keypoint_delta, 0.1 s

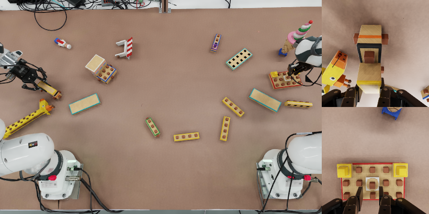R 688 958 548, -1 100 2, 99 1 14, 31. L -620 968 477, 57 75 -32, 48 1 87, 32. Camera 1038, -1 94 35, 100 1 0

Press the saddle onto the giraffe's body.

R500500500504500500495500499 L499526503481503474512503529
